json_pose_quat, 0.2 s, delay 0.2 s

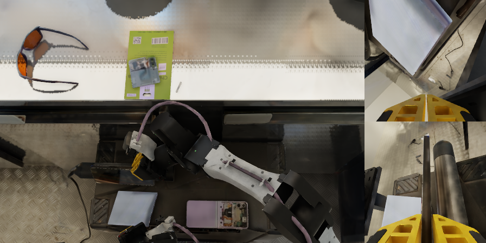R 250 206 108, -19 81 -55, 92 -4 -38, 8. L 82 220 73, 33 49 -81, -78 -34 -53, 0. Camera 32 11 1111, 33 7 -94, 2 -100 -7
{"right": {"position": [0.250, 0.206, 0.108], "rotation": [0.430, -0.694, -0.543, -0.198], "gripper": 0.008}, "left": {"position": [0.082, 0.220, 0.073], "rotation": [0.311, -0.820, 0.480, -0.019], "gripper": 0.000}}

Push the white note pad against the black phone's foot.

{"right": {"gripper": 0.000}, "left": {"position": [0.083, 0.217, 0.067], "rotation": [0.325, -0.835, 0.444, 0.010]}}
